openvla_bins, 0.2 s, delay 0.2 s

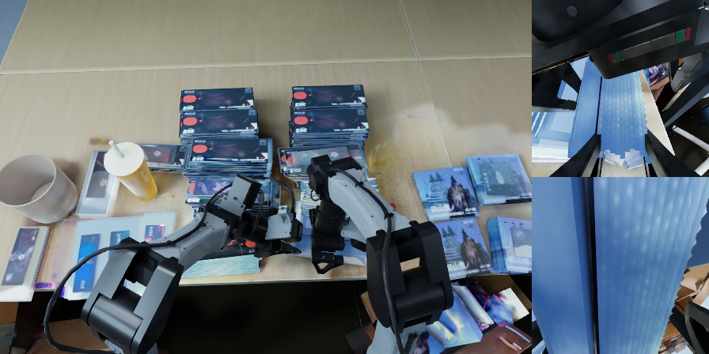R 127 172 838, -7 73 68, -5 68 -73, 98. L 70 153 831, 84 35 40, -13 87 -48, 34. Camera 881, -1 -47 -88

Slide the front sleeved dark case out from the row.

128 128 128 128 128 128 255 128 128 128 128 128 128 70
